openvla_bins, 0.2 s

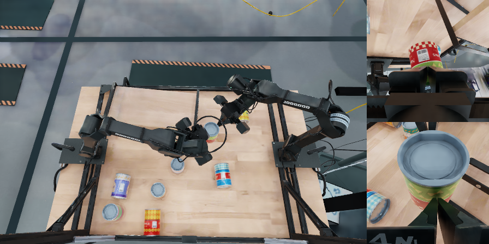R 149 14 909, -63 64 43, -53 -77 36, 0. L 76 61 886, 55 -19 81, -51 -84 15, 0. Camera 1035, 0 -42 -91

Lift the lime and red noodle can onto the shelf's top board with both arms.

124 112 100 129 137 146 0 120 108 102 127 137 147 0
